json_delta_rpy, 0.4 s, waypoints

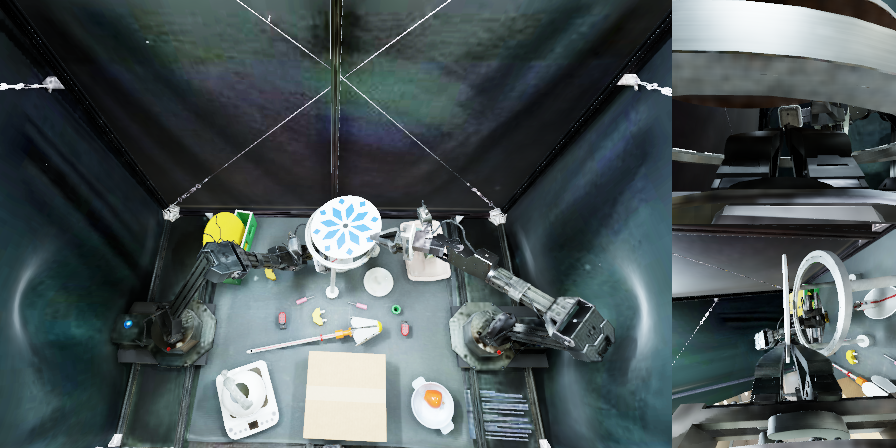R 209 -110 303, 31 93 -21, -7 -20 -98, 4. L 241 -37 234, 12 -73 67, -99 -15 1, 0. Camera -204 -2 1250, 43 0 -90, 1 -100 1

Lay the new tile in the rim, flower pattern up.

{"right": {"position": {"x": 1.1, "y": 0.9, "z": -23.8}, "rotation": {"roll": -1.0, "pitch": 1.5, "yaw": 0.1}, "grip": 0.00}, "left": {"position": {"x": -4.9, "y": -1.4, "z": 1.0}, "rotation": {"roll": -0.1, "pitch": -0.2, "yaw": -0.9}}}
